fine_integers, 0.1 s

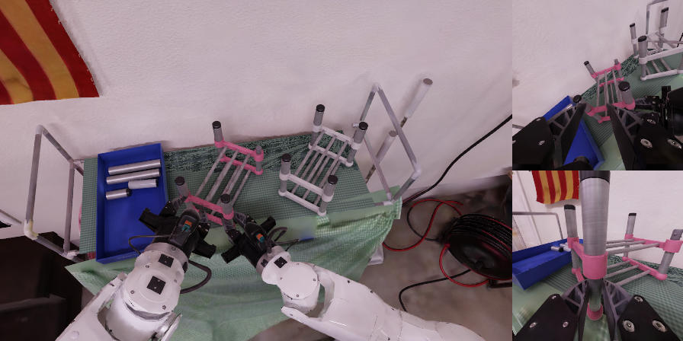R 577 146 40, 83 50 -25, 51 -86 -4, 16. L 555 211 180, 80 -26 -54, -51 -77 -39, 41. Camera 264 126 813, 49 -8 -87, -16 -99 0
57708,14592,4035,-21649,-5606,-16585,1613,55473,21057,18021,-24791,10359,-14599,4084

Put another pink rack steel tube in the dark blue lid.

58295,11664,4349,-20113,-7641,-15518,0,53610,15496,17849,-25748,8002,-17394,4078
